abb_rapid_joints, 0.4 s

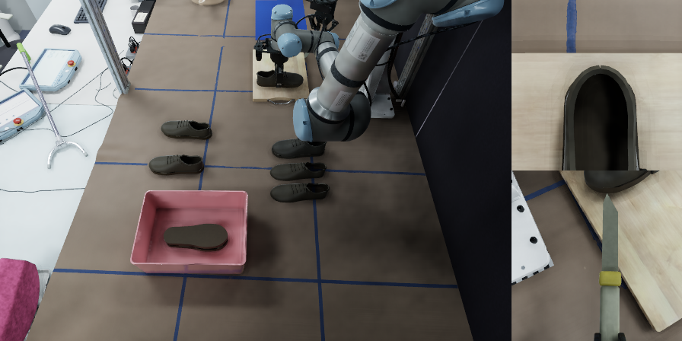R joints -1 -101 131 -62 81 28, 153 -251 102, 12 23 -97, 88 -47 0, 17. L joints -19 -141 -83 -91 -103 -80, 331 -41 35, 0 -1 -100, 4 -100 1, 68. Camera 382 1123 1031, 2 -57 -82, -100 -3 -1
T_ROB_R: MoveAbsJ [-1.3,-100.8,130.6,-62.4,81.1,27.9], vmax, fine, tool0;
T_ROB_R: g_MoveTo 17.4;
T_ROB_L: MoveAbsJ [-18.6,-141.4,-82.6,-91.2,-102.7,-79.8], vmax, fine, tool0;
T_ROB_L: g_MoveTo 68.0;

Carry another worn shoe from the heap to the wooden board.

T_ROB_R: g_MoveTo 0.3;
T_ROB_L: MoveAbsJ [-18.6,-141.5,-82.4,-91.2,-102.6,-79.8], vmax, fine, tool0;
T_ROB_L: g_MoveTo 79.5;
